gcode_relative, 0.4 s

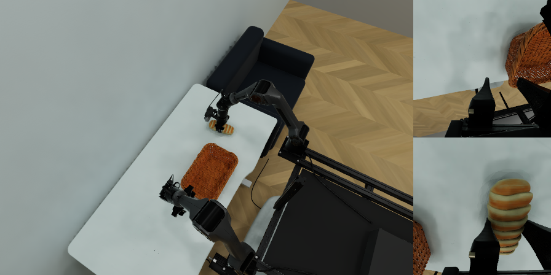R 396 -297 23, -2 0 -100, 13 -99 0, 55. L 302 207 139, -16 -19 -97, -2 -98 19, 61. Camera 70 439 1280, 25 -43 -86, -86 -50 0

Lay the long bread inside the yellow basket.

T1 G91 G1 X1.5 Y-0.4 Z28.1 A0.0 B0.0 C0.0 S53.9
T2 G91 G1 X-0.7 Y6.2 Z1.1 A2.2 B-1.3 C0.1 S61.8
